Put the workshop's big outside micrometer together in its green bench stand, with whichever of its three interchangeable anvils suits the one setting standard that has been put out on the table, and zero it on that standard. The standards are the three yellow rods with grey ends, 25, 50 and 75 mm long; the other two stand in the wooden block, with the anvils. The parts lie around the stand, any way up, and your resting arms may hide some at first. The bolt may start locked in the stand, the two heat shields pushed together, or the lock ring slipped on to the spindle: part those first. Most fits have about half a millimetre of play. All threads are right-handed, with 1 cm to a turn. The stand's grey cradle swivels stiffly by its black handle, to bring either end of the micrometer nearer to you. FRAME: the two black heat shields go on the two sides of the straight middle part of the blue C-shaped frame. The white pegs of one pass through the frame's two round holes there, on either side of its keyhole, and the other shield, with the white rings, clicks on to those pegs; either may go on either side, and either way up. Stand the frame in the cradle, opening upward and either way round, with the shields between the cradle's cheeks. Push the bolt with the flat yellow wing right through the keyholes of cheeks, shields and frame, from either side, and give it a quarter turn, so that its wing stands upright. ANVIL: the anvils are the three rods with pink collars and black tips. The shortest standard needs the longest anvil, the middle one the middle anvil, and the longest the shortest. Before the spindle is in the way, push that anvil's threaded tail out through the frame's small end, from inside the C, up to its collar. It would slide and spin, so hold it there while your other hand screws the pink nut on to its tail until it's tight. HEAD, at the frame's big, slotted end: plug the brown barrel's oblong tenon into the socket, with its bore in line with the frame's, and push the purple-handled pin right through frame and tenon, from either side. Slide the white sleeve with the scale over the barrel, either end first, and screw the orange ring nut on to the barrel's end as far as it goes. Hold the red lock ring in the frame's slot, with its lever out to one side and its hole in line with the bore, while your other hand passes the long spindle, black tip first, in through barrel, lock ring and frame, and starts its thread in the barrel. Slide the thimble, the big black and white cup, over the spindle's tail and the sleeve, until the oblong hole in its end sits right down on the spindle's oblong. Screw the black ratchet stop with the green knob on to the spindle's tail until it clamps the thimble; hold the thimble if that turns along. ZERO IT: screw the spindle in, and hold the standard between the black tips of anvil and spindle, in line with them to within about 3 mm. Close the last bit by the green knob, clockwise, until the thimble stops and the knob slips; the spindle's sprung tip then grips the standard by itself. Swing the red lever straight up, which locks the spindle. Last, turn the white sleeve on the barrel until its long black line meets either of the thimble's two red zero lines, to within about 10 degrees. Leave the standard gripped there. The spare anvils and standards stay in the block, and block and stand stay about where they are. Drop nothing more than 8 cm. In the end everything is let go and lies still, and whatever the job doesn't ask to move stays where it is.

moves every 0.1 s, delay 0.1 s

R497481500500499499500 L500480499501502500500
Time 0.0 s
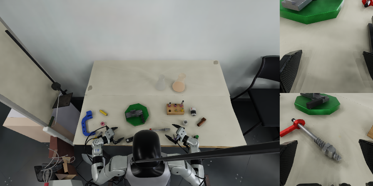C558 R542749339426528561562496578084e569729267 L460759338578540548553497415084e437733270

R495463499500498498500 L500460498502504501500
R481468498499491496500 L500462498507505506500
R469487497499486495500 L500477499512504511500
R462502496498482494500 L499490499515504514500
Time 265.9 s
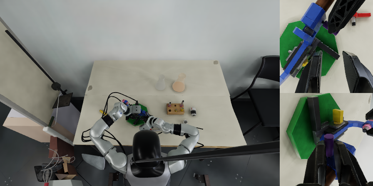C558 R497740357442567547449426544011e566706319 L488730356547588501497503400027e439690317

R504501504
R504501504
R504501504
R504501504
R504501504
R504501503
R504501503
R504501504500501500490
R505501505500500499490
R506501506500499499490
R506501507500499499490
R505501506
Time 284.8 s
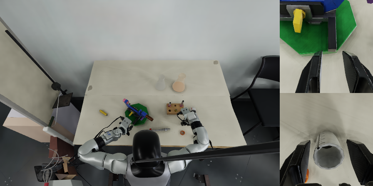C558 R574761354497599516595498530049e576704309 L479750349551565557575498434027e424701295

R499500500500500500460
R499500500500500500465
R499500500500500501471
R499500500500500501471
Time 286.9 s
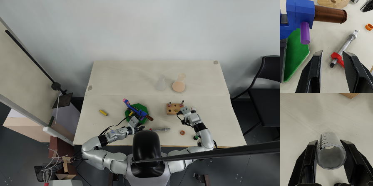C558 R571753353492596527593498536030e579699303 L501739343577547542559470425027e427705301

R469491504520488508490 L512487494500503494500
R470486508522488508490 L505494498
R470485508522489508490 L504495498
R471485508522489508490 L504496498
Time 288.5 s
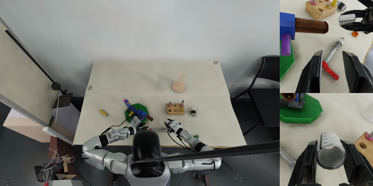C558 R537742352439532573569476568030e584703285 L505734341582541539554466423027e427706302

R478495494518489504490
R477496494518489505490
R477495494518488504490
R478496493517489504490
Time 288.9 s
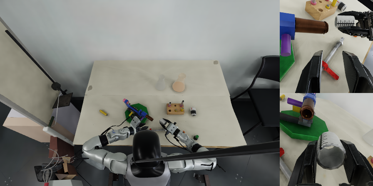C558 R529739352429510570563465569030e582713286 L505734341582541539554466423027e427706302

R482497493514490503490
R484499494511492502490
R490500495507494501490
R491501494505495501490
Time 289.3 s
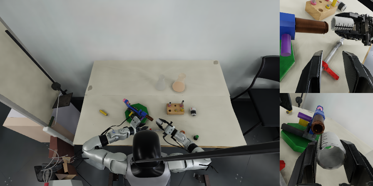C558 R523737351423495563558456568030e578720287 L505734341582541539554466423027e427706302

R491500494505495502490
R490500495506495502490
R490500495506495502490 Le500506499
R490500495506495502490 Le500506499
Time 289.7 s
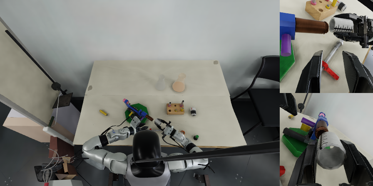C558 R520736350420489559557452567030e576723289 L505734341582541539554466423027e427706302

R491500495505495502490
R494501495502496501490
R497502495
R497502496
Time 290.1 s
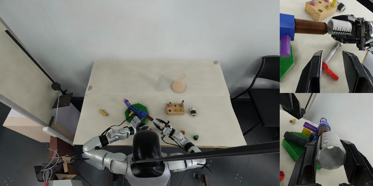C558 R518736350418484556555449566030e574726290 L505734341583541539553465423027e427707301

R498502496
R498502497
R498501497
R499501498
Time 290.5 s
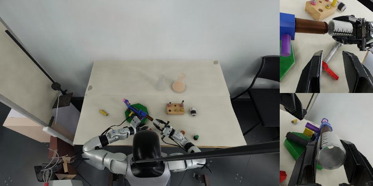C558 R518736349418484555554450567030e574726290 L505734341582541539554466423027e427708301

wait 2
R498500500
R497499501500500499490
R497499501
R499499501
R499499503
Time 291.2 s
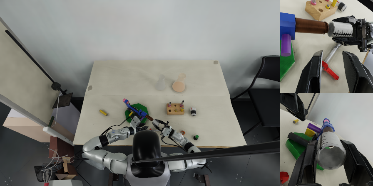C558 R517736349417485554553450568030e574726290 L505734341582541539554466423027e427708301

R497499505
R495499506
R494499506
R495500506
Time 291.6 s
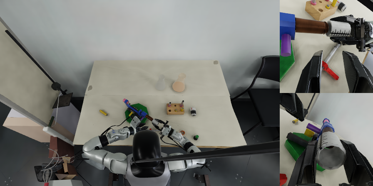C558 R516736350417485554553449568030e574726291 L505734341582541539554466423027e427708301

R495500506
R497500505
R497500504
R497500504
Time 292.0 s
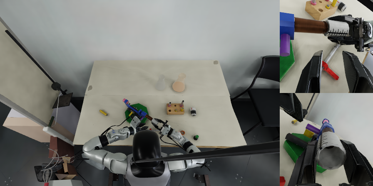C558 R515736351417485554554449568030e573726291 L505734341582541539554466423027e427708301

R497500504
R497500504
R497500504
R497500503
R496500503
R496500503
R496500503
R496500503
R497500503
R496500503
R499500502
R501500500
R502499498
R504499497500501499490
R503498498
R502498500
R501499501
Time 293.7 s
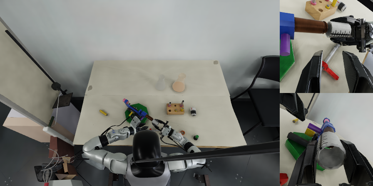C558 R516736350417486554553449568030e574726290 L505734341582541539554466423027e427708301

R502499502
R502499502
R501499502
hold
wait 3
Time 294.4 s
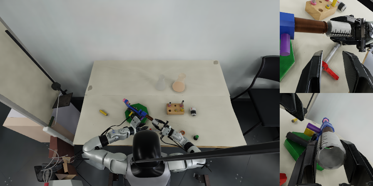C558 R516736350418486555554449567030e574726290 L505734341582541539554466423027e427708301

R501500500
R501500500499501501490
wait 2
R499500501
R498500502
R496500503
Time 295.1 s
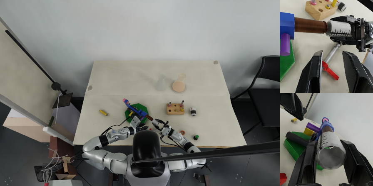C558 R516736350418486556554449567030e574726290 L505734341582541539554466423027e427708301

R495500504
R494500504
R495501503
R496502502
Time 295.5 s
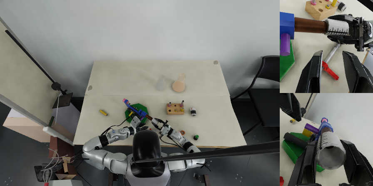C558 R516736351418485556555449567030e574726291 L505734341582541539554466423027e427708301

R496501502
R496501502
R496501502
R496501502
R496501502
R496501502
R496501502
R496501502
R496501502
R496501502
R496501502
R496501502
R498501500
R500501498
R502500496499499499490
R503500494
R502499495
R501498498
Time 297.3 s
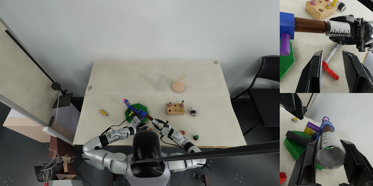C558 R516736350418487556553449567030e574725290 L505734341582541539554466423027e427708301

R500498500
hold
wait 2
R500498500
hold
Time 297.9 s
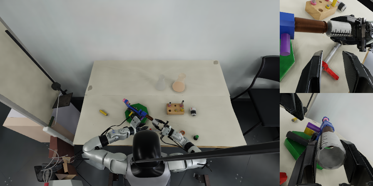C558 R516736350418487556554449567030e574725290 L505734341582541539554466423027e427708301

hold
R498500501
R497500502
R496500503
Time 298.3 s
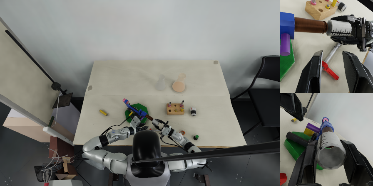C558 R516736350418487556554450567030e574725290 L505734341582541539554466423027e427708301

R495501504
R495501504
R495502504
R496502504
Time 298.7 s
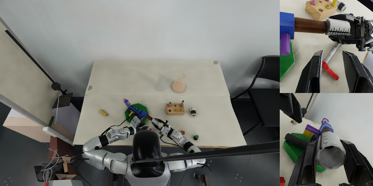C558 R515735351418486555554450567030e574725291 L505734341582541539554466423027e427708301

R496502504
R496502503
R496502503
R496502503
R496502503
R496502503
R496502503
R496502503
R496502503
R496502503
R496502503
R496502503
R498502501498501499490
R500502499
R502502497
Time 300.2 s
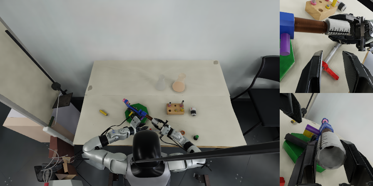C558 R515735351418486556554450567030e574725291 L505734341582541539554466423027e427708301

R504502496
R503501497
R501499498
hold
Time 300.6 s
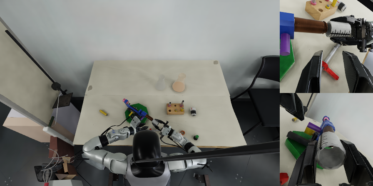C558 R516736350418488556554450568030e575725290 L505734341582541539554466423027e427708301

hold
hold
hold
hold
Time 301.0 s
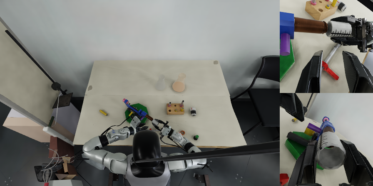C558 R516736350418488556554451568030e575725290 L505734341582541539554466423027e427708301

R500501500501501500490
hold
hold
R498501501
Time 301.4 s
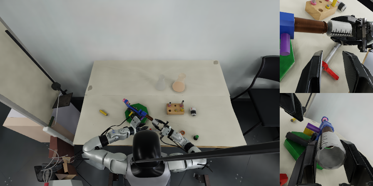C558 R516736350419487557555450567030e575725289 L505734341582541539554466423027e427708301

R497501503
R496501504
R496502505
R496502504
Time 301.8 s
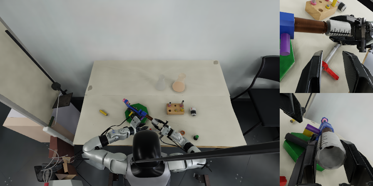C558 R515735350419486557556450567030e574725290 L505734341582541539554466423027e427708301

R495502504
R496502504
R496502503
R496502503
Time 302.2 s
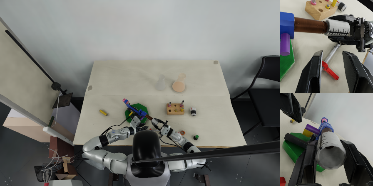C558 R515735351419486557556450567030e574726290 L505734341582541539554466423027e427708301

R496501503
R496501503
R496501503
R496501503
R496501503
R496501503
R496502503
R496501503
R496501503
R496501503
R498501501
R500501500
R502501498
R504501497499501499490
R503500496
R501498498
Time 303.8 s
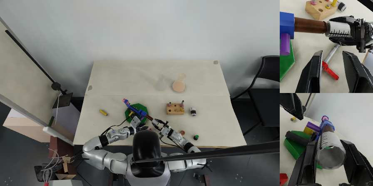C558 R516736350419488557555450567030e574725290 L505734341582541539554466423027e427708301

hold
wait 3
R501501501
R501501501500499501490
hold
